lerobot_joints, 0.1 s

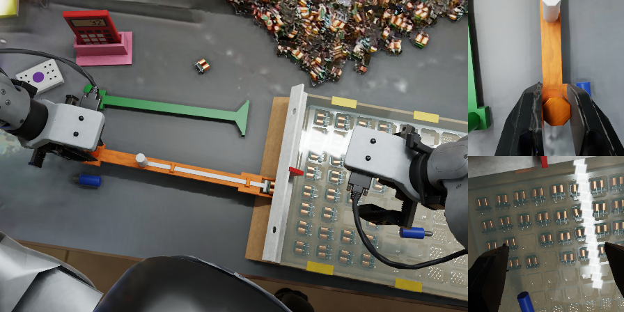R joints -78 -56 65 -5 26 37 66, 281 -81 109, -7 36 -93, 99 16 -1, 79. L joints 11 115 -39 0 -47 -30 -37, 154 269 58, 11 -48 -87, -97 -26 2, 18. Camera 100 17 724, 20 11 -97, 47 -88 0
{"right_j1.pos": -77.5, "right_j2.pos": -56.3, "right_j3.pos": 65.4, "right_j4.pos": -4.7, "right_j5.pos": 26.1, "right_j6.pos": 37.3, "right_j7.pos": 65.7, "right_grip.pos": 99, "left_j1.pos": 11.2, "left_j2.pos": 115.5, "left_j3.pos": -39.2, "left_j4.pos": -0.5, "left_j5.pos": -47.4, "left_j6.pos": -29.8, "left_j7.pos": -37.4, "left_grip.pos": 23}

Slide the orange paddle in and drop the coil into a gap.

{"right_j1.pos": -77.3, "right_j2.pos": -56.5, "right_j3.pos": 65.7, "right_j4.pos": -4.5, "right_j5.pos": 25.8, "right_j6.pos": 37.3, "right_j7.pos": 65.7, "right_grip.pos": 100, "left_j1.pos": 10.6, "left_j2.pos": 116.7, "left_j3.pos": -36.7, "left_j4.pos": -4.6, "left_j5.pos": -47.0, "left_j6.pos": -24.7, "left_j7.pos": -35.8, "left_grip.pos": 0}
